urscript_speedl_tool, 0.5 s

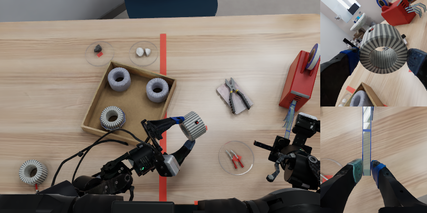R 287 777 219, 17 86 49, 94 1 -35, 10. L 42 729 247, 83 0 56, 39 71 -58, 62. Camera 865, -3 92 39, 100 3 0

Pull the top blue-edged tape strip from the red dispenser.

speedl(in_tool([0.057, -0.098, -0.102, 0.30, -0.02, -0.53]), a=5) # right
rq_move(245) # right
speedl(in_tool([0.000, 0.000, 0.000, 0.00, 0.00, 0.00]), a=5) # left
rq_move(128) # left
